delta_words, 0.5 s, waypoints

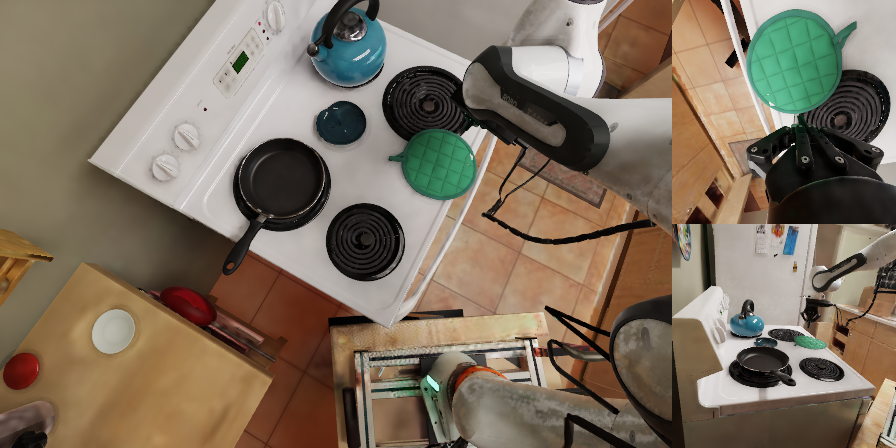R 324 669 397, -1 100 1, -74 -1 67, 0. Camera 749, 1 97 22, 100 -1 0

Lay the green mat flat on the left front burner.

R right 13 down 18 away 1 tipaway 0 open 1
